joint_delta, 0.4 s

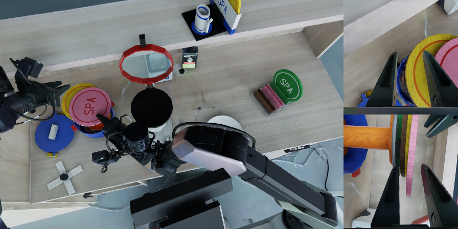R joints 54 143 -81 -67 -21 -103, 422 127 167, 83 54 -16, 13 8 99, 24. L joints -4 123 -101 8 -34 23, 553 209 196, 54 -61 -58, -68 -72 12, 29. Camera 140 0 792, 34 -12 -93, -32 -95 0

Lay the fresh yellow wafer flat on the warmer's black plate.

R501476491538499502479 L500500500500500500499
